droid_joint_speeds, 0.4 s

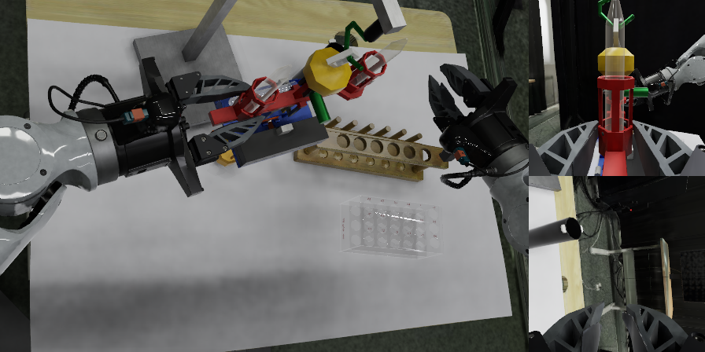R joints -36 -4 -10 -103 2 3 -23, 460 -378 228, 89 19 -41, 43 -10 90, 23. L joints 76 -49 -46 -99 -39 -9 -35, 381 -48 299, 28 -96 0, -96 -28 0, 29. Camera 149 203 924, 22 -38 -90, -10 -93 37

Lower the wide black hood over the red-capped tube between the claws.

[-0.70, -0.60, 1.07, 0.72, 0.82, -0.25, 0.98, 0.71, 0.00, 0.00, 0.00, 0.00, 0.00, 0.00, 0.00, 1.00]
